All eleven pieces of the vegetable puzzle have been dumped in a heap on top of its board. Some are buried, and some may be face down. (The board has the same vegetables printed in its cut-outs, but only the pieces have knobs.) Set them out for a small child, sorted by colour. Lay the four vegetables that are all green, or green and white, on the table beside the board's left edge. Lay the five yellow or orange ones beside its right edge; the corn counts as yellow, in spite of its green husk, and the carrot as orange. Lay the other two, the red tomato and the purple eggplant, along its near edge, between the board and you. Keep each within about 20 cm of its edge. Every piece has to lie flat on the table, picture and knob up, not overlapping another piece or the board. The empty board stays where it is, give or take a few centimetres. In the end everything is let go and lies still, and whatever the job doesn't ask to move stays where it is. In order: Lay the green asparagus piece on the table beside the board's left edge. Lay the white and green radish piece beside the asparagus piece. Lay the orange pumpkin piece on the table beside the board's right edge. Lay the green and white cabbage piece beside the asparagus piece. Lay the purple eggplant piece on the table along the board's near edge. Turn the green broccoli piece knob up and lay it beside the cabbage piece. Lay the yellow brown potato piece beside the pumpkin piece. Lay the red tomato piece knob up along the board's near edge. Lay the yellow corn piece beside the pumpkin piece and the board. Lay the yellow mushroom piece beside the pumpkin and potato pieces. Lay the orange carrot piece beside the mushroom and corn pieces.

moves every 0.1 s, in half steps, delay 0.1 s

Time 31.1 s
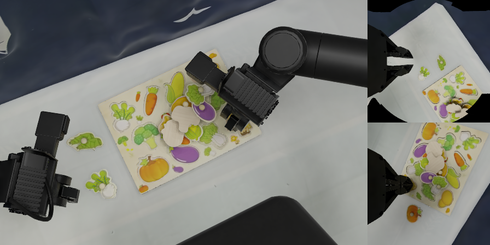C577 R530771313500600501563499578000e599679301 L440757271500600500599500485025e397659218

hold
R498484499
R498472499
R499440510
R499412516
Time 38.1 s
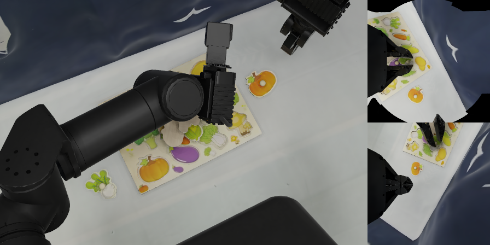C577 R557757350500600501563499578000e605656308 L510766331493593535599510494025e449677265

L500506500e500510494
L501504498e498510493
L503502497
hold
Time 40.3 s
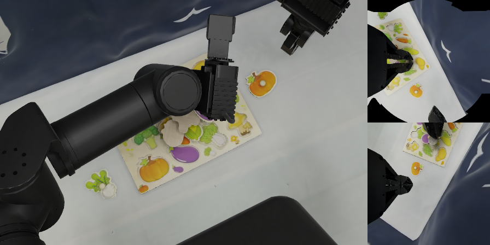C577 R557757350500600501563499578000e605656308 L510757331493593535599510494012e447675265

L499496504
L499496504
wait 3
L489500495
L478500489
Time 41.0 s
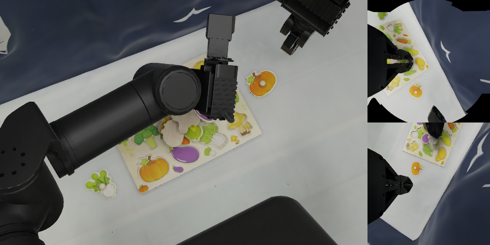C577 R557757350500600501563499578000e605656308 L509757331493593535599510493012e446675265

L448502477502500499490
L427502466
L401506453503502497490
L393504446504502495490
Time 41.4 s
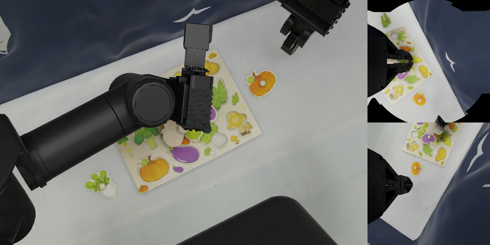C577 R557757350500600501563499578000e605656308 L495757325494593538599509493012e431675257

L384506441504502495490
L386504442506502493490
L386504440506502493490e411494391
L383506437504502495490e421490385
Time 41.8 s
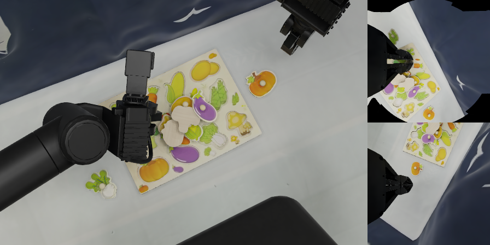C577 R557757350500600501563499578000e605656308 L471758315498591542600506492012e412672239

L386506440504502495490
L384502441506502495490
L384502441506502495490
L382504441504500495490
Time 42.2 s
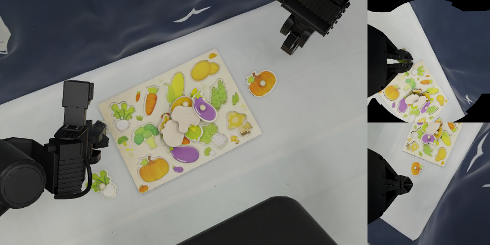C577 R557757350500600501563499578000e605656308 L451758305502589545599502490012e400668220

L390520443
L395534445502500499490e487482415
L435552460e498504449
L464560475
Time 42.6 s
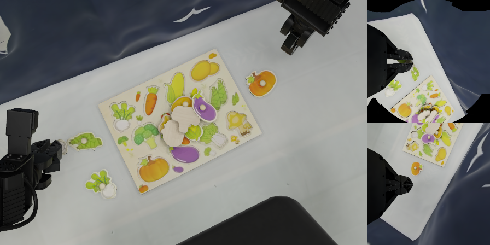C577 R557757350500600501563499578000e605656308 L429762296504588547599501489012e395662203

L496546491
L502534492
L506518495
L504510495
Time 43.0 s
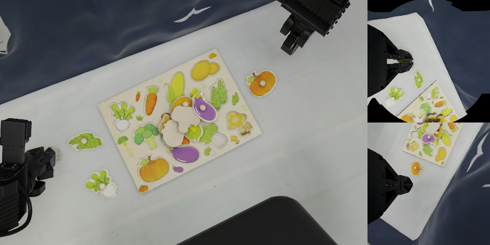C577 R557757350500600501563499578000e605656308 L426770294504588547599501490012e396665201

L503504497
L503504497
L505504497
L505504497
L503504497
hold
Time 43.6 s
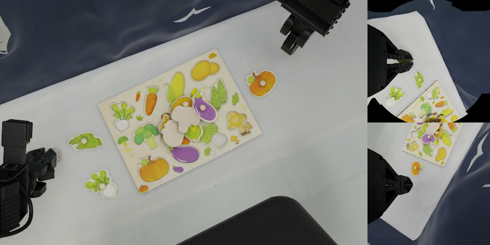C577 R557757350500600501563499578000e605656308 L427770294504588547599501490012e396665202

hold
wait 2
R490500491498500501526 L500500500500500500514
R480500484498500501526 L500498500500500500514
R456502464496500505522 L500488500500500500512
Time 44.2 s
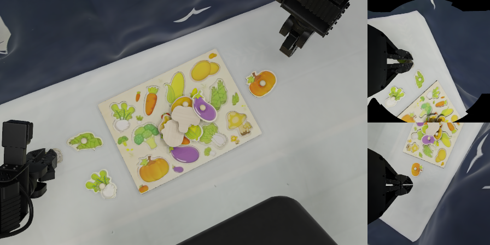C577 R556757349500600500563500578018e605657308 L427770294504588547599500490020e396665201

R435504446493498508509 L500476500500500500505
R413504427490498512500 L498450501
R401504417492500512500 L496428505
R398504412492500514500 L497434510
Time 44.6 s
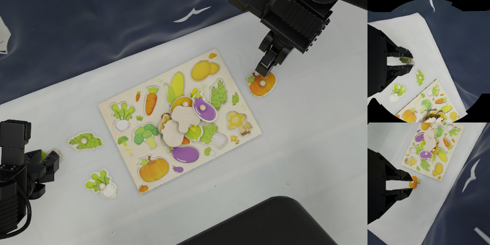C577 R540757336492600495563509577026e603659308 L427763292505589546599500490025e395662200

R399506410490498514500 L497452510
R410506422490498512500 L497476503
R421506429491498510500 L497488503
R450506450494498505500 L498496501
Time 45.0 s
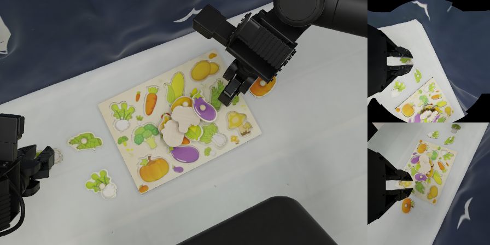C577 R523757322484598490562518576026e599663309 L427758293505588547599500490025e394659198

R468504466497498503500 L499496502
R485504485 L499496502
R496502493 L499496502
L498496501
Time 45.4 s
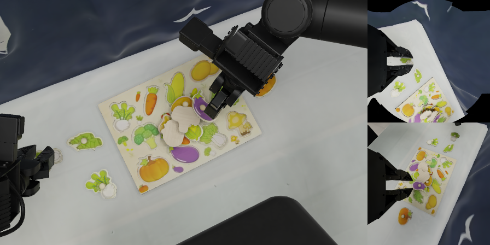C577 R517758317481598488561521576026e597665309 L427757293505588547599500490025e394659198

L498498501
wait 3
R493506502
R488510505
R475526514
